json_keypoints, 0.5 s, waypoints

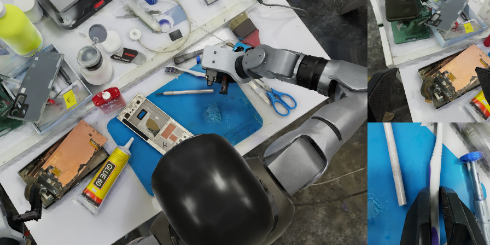R 246 -173 14, 38 44 -82, 73 -68 -2, 9. L 233 285 174, 76 -28 -59, -34 -94 2, 82. Camera 36 41 1007, 15 -10 -98, -55 -83 0
{"right": {"points": [200.7, -225.6, 111.8, 235.5, -163.3, 14.2, 257.1, -183.4, 13.5]}, "left": {"points": [141.8, 319.5, 244.3, 215.4, 237.2, 174.9, 249.7, 333.4, 172.3]}}

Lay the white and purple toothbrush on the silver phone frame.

{"right": {"points": [199.7, -226.2, 140.4, 237.9, -168.2, 42.0, 252.5, -181.9, 41.7]}, "left": {"points": [141.8, 319.5, 244.4, 215.5, 237.3, 174.9, 249.8, 333.6, 172.5]}}
